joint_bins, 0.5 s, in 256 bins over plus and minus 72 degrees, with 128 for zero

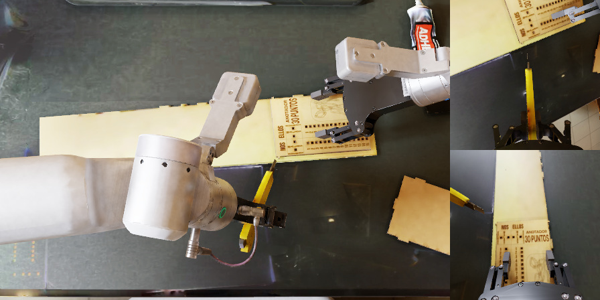R joints 71 49 -106 -74 46 -9 50, 417 -127 34, -5 72 -70, 100 7 1, 49. L joints -61 33 89 -118 -143 16 65, 268 -24 73, 5 -35 -93, -20 -92 34, 10. Camera 140 9 871, 26 0 -97, 0 -100 0

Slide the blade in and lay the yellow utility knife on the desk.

127 147 128 96 108 114 98 150 127 145 120 137 145 176 89 0
